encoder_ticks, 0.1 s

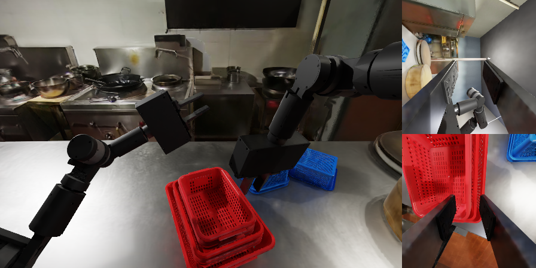R joints 46 104 95 61 16 65 -14, 493 -116 211, 11 19 -98, 38 -92 -13, 31. L joints 21 82 119 68 68 36 -40, 640 14 382, 38 -86 35, -5 36 93, 35. Torso joints 494. Base. Camera 134 -3 580, 86 3 -51, 3 -100 -1
2569,3228,3133,2745,2235,2788,1893,31,2293,2981,3400,2817,2818,2459,1594,35,494,0,0,2048

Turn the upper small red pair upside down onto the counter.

2564,3229,3132,2745,2236,2781,1893,30,2292,2981,3400,2817,2818,2459,1594,34,494,0,0,2048
